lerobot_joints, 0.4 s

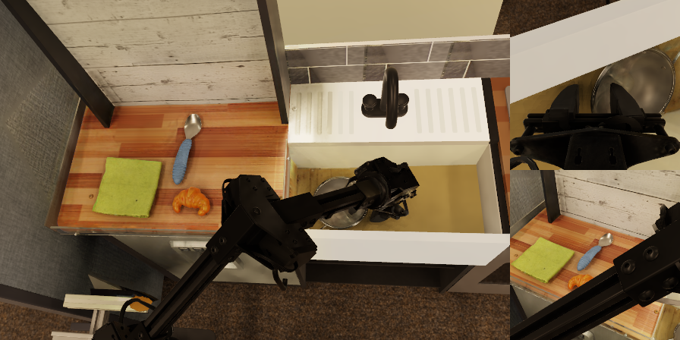R joints -52 56 -14 16 59 -44, 271 -288 -75, 9 27 -96, 28 91 29, 33. Camera -2 -251 700, 40 18 -90, 7 -98 -17
{"j1.pos": -51.9, "j2.pos": 55.9, "j3.pos": -14.5, "j4.pos": 15.6, "j5.pos": 58.5, "j6.pos": -43.5, "grip.pos": 59}

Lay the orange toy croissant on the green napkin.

{"j1.pos": -52.2, "j2.pos": 50.6, "j3.pos": -12.5, "j4.pos": 14.7, "j5.pos": 61.5, "j6.pos": -44.9, "grip.pos": 60}
